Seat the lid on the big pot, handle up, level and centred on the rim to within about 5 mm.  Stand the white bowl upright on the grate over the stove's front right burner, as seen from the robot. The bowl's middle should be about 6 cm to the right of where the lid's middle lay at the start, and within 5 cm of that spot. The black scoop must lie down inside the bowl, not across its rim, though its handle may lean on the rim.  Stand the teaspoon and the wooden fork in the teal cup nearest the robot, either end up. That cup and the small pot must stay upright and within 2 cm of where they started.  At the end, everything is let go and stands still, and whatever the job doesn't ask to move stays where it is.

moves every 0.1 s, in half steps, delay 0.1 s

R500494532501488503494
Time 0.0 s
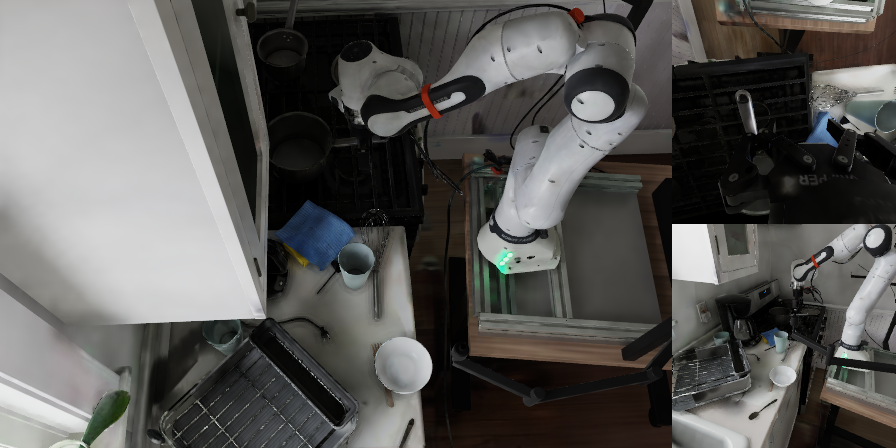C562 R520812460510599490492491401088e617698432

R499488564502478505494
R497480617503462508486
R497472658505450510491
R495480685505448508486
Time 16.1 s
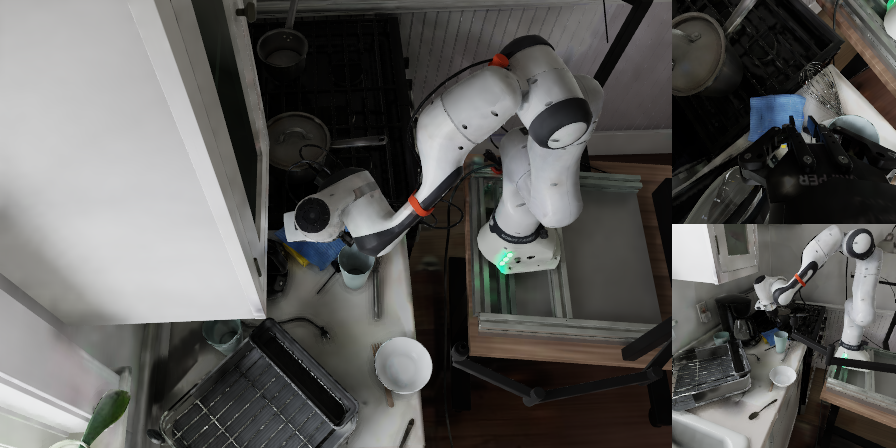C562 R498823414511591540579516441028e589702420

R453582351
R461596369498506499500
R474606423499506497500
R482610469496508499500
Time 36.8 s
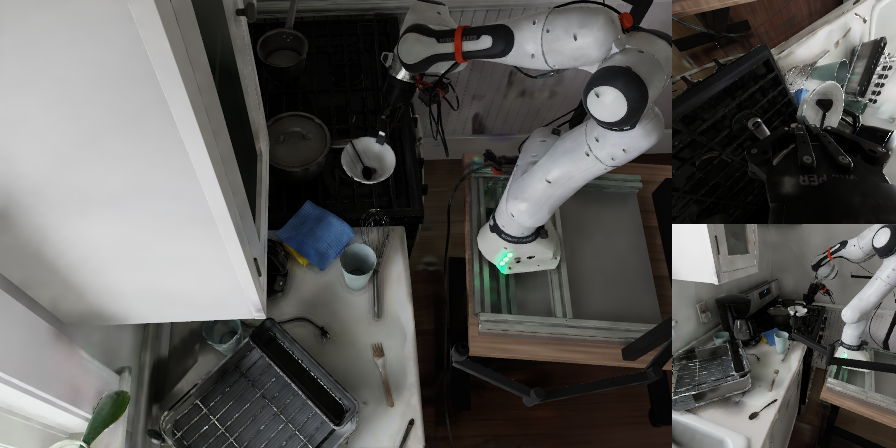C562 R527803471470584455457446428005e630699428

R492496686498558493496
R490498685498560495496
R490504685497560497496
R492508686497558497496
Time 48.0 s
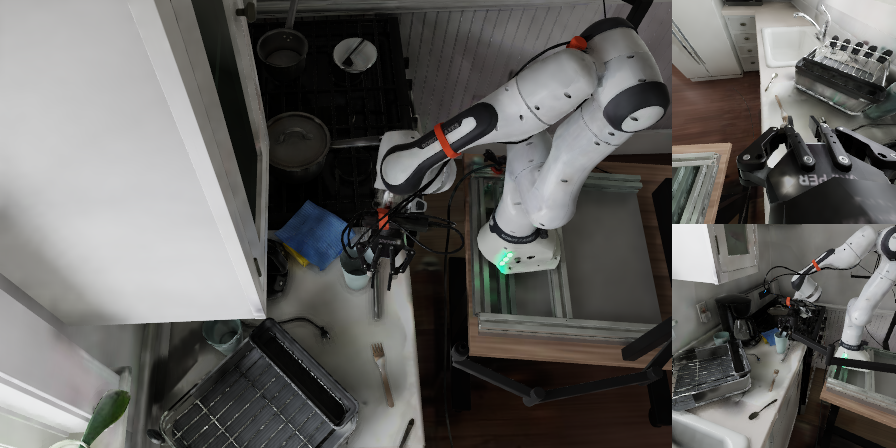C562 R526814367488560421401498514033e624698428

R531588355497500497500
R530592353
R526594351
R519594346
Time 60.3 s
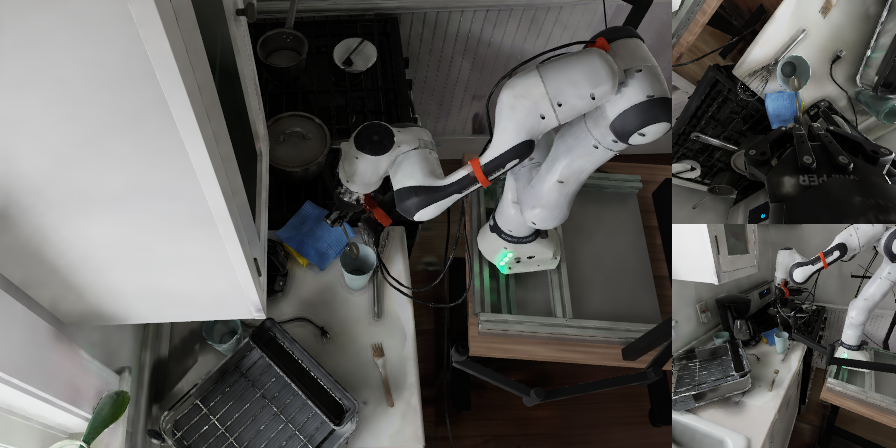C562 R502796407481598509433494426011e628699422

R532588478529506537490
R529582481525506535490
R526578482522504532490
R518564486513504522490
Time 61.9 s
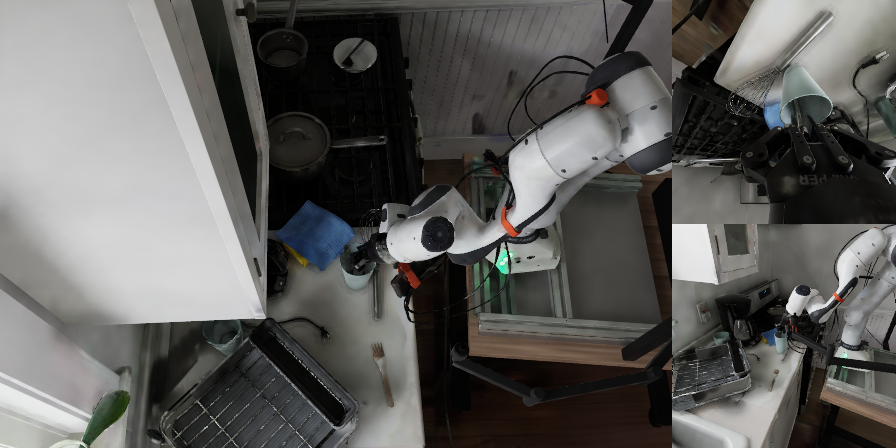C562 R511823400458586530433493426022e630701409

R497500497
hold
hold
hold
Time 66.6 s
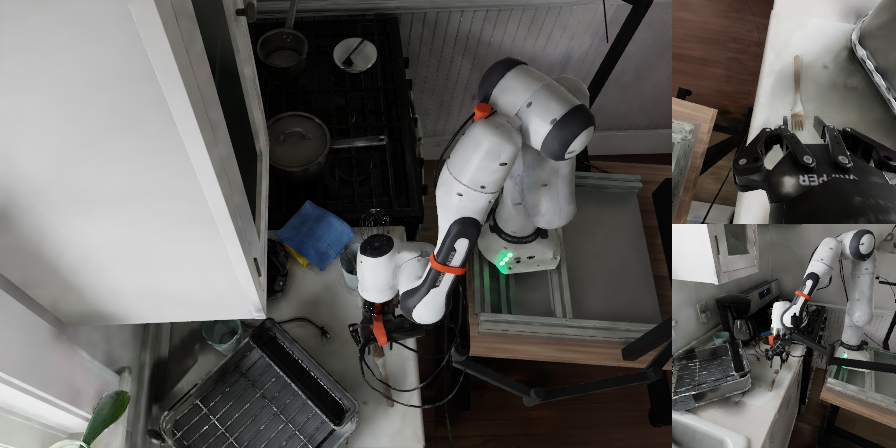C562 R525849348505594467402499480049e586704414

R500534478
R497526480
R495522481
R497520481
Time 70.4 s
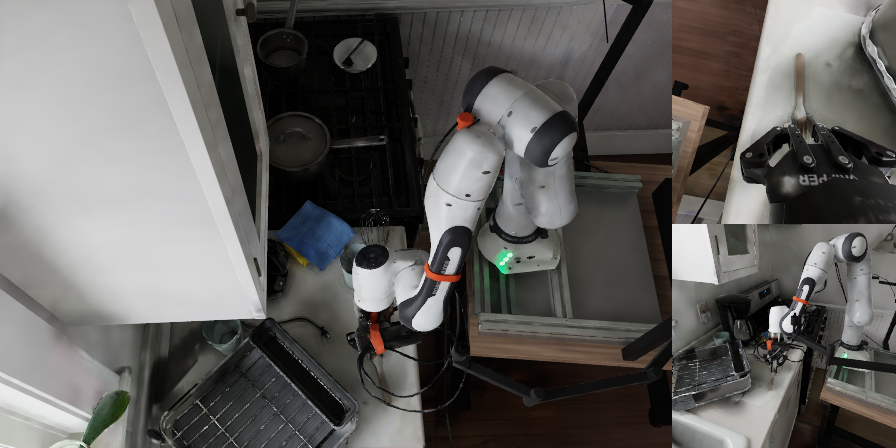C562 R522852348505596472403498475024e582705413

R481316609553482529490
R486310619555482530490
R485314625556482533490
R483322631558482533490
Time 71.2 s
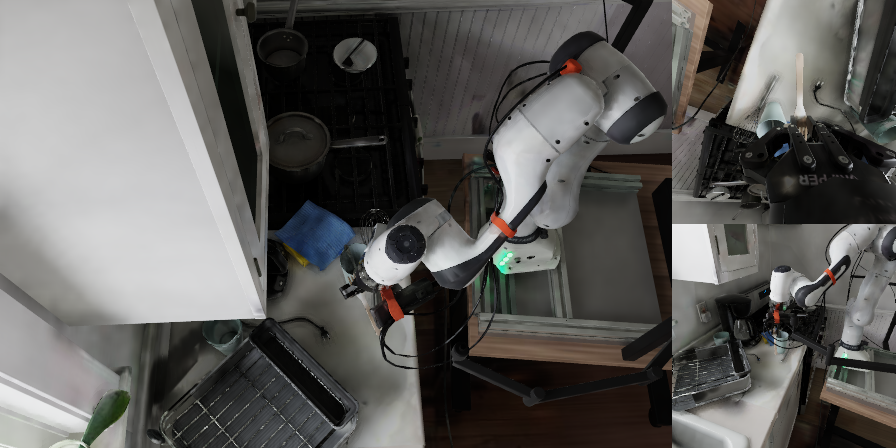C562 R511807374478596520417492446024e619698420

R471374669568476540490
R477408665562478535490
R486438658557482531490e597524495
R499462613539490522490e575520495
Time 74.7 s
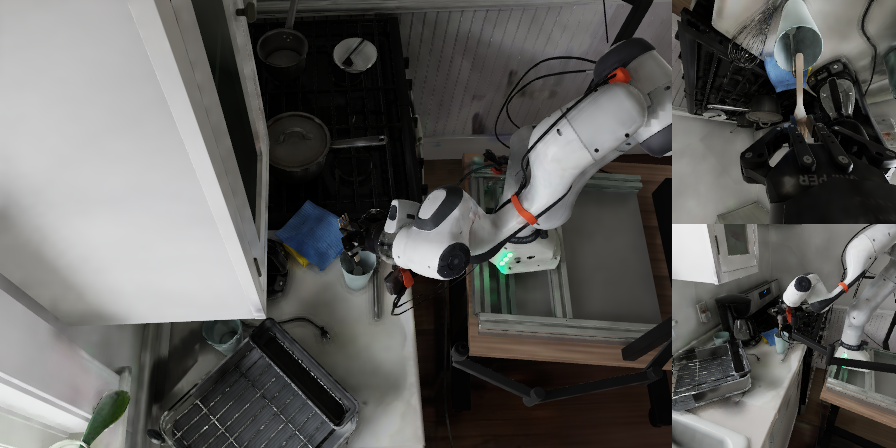C562 R505796403447564555428499430024e635701417

R518592486514498514490
R516588487513500511490
R514576491508500507490
R513566494505502504490
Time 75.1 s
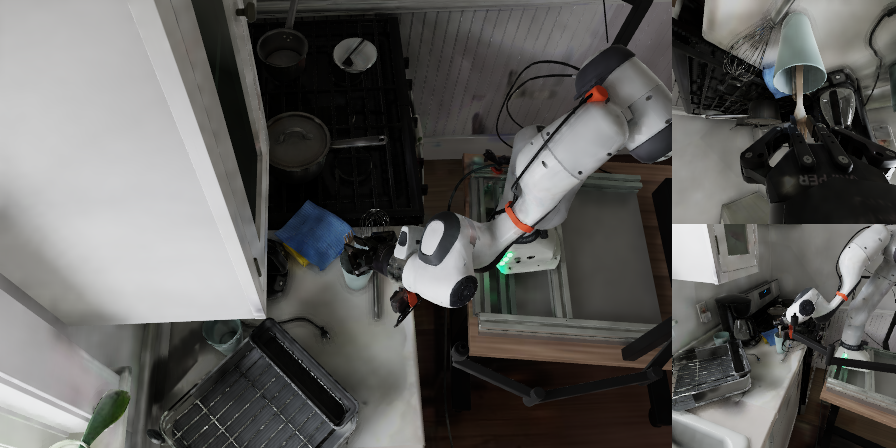C562 R508810400442557558429499429024e627700413

R510556495
R508550495
R506532496
R501518498
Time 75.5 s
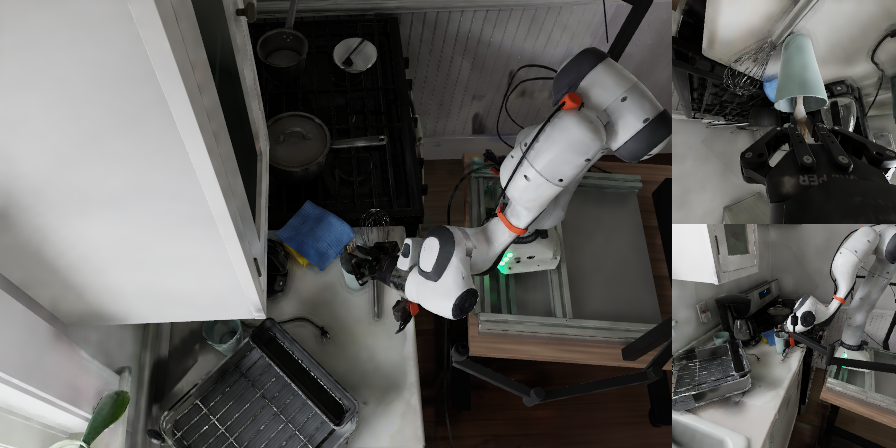C562 R510819399441556558429499430024e618699412

R499504502504500501514
R499496504504500501511
R499494504506500502511
R500494504
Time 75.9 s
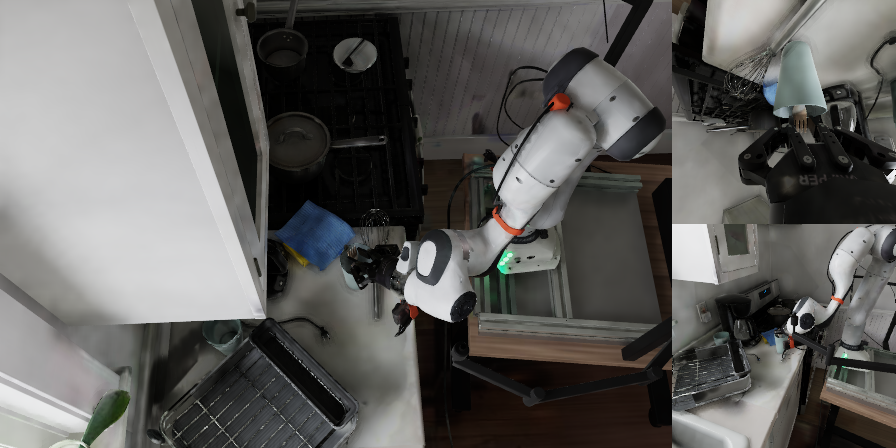C562 R510821398442557558428499430033e614699412

R501496503
hold
hold
hold
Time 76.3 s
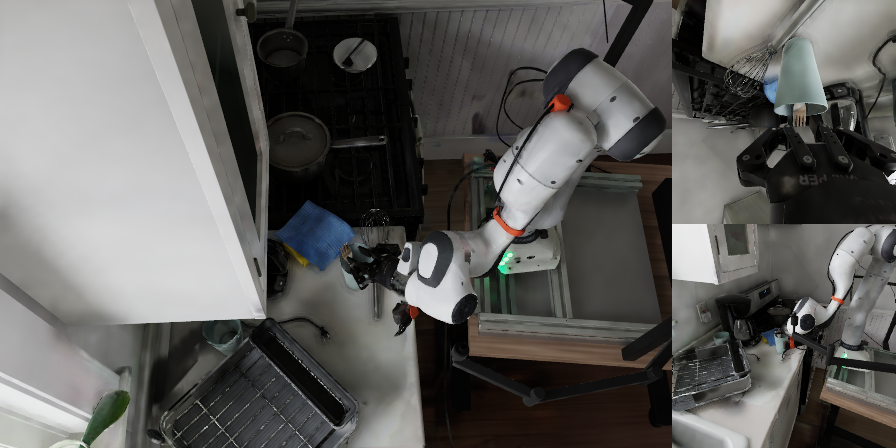C562 R510820399441555560429500430035e614699412

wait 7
R503478499
R504456495
R505420498
R507390498
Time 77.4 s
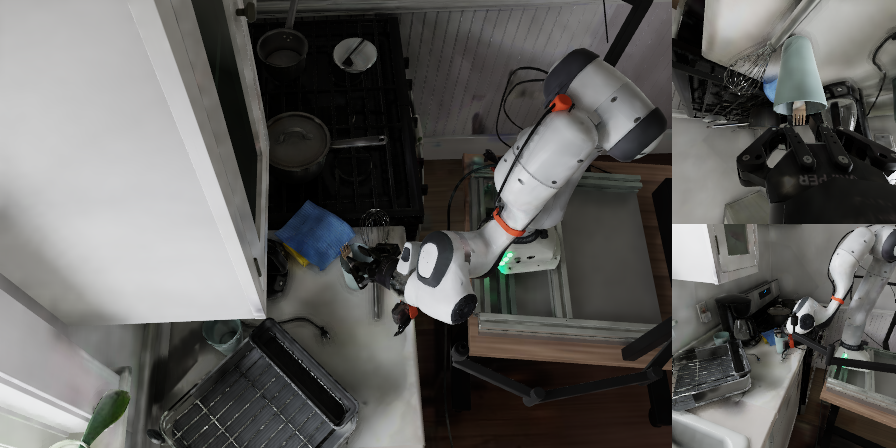C562 R510818398442555560428500431035e616699412

R504382500
R506388502
R507422503
R509456504
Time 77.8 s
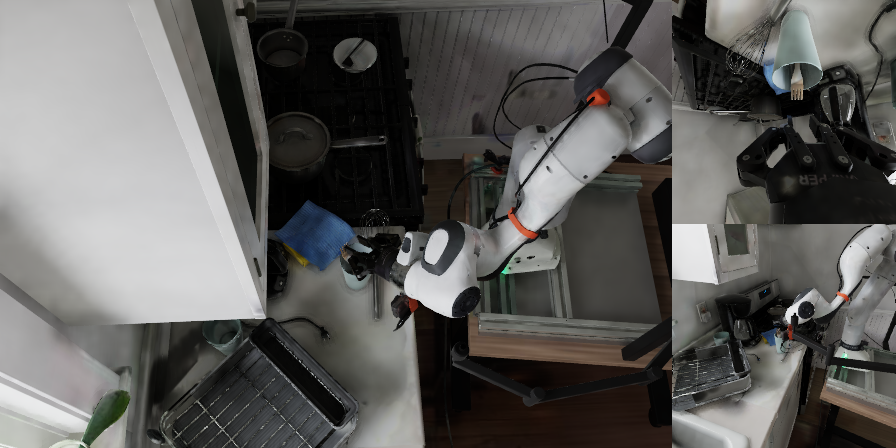C562 R509804398442554561427500431035e628700412

R512482502
R514498503495496496500
R514502501496498494500
R514502501495498496500
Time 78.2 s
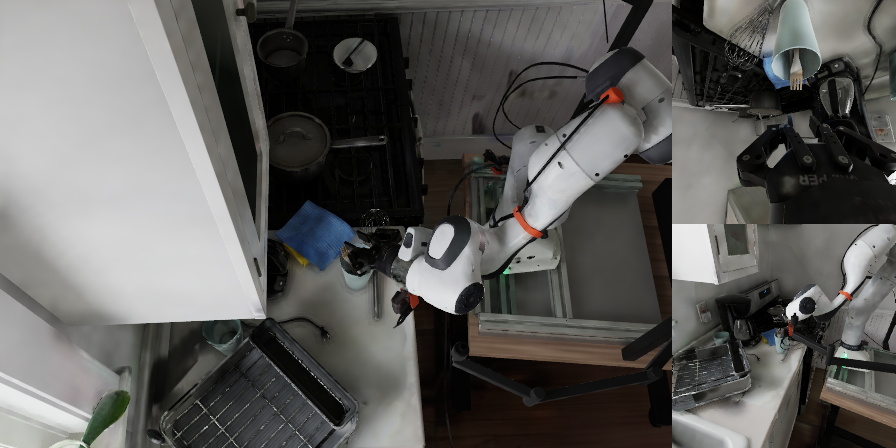C562 R508800399441553561428499431035e633701413

R511498500
R506496500
R504496501
hold
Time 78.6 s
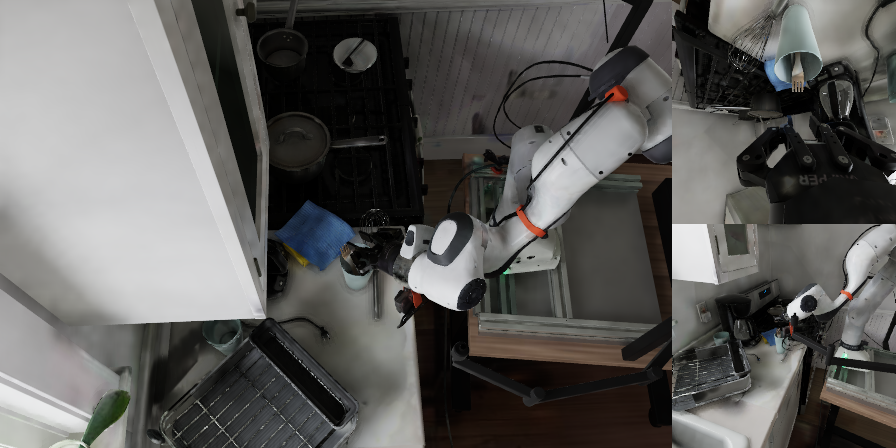C562 R510800399441555560428499430035e635701414

hold
hold
hold
hold
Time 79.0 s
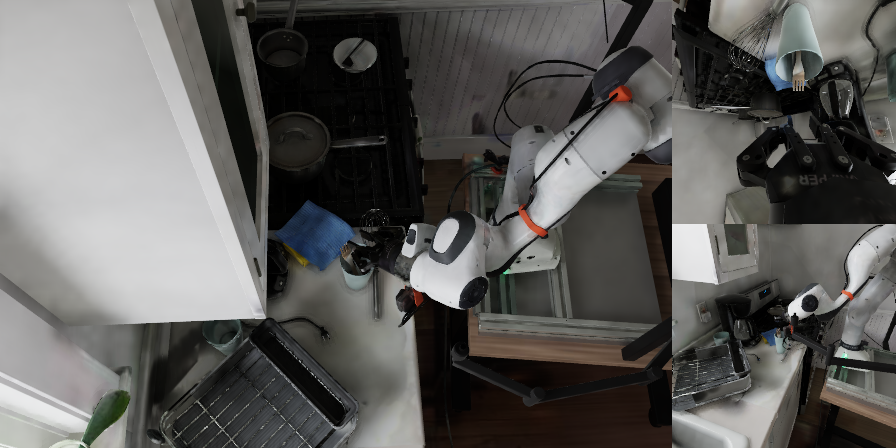C562 R510800399441555560428499430035e636702414

hold
hold
hold
hold
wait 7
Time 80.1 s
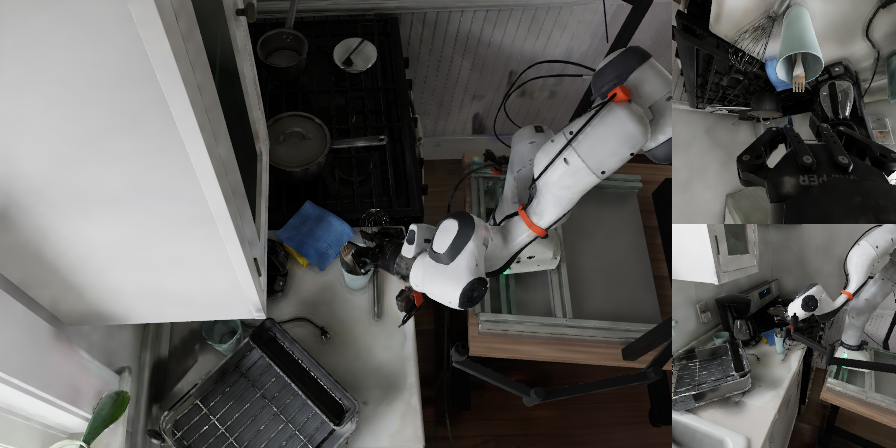C562 R510800399441555560428499430035e636702414

R498498499
hold
hold
hold
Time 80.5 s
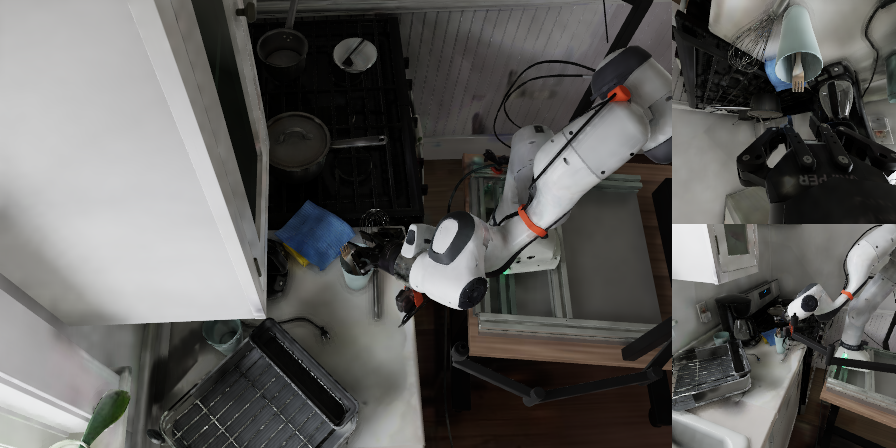C562 R510800399441555559429499430035e635702414

done
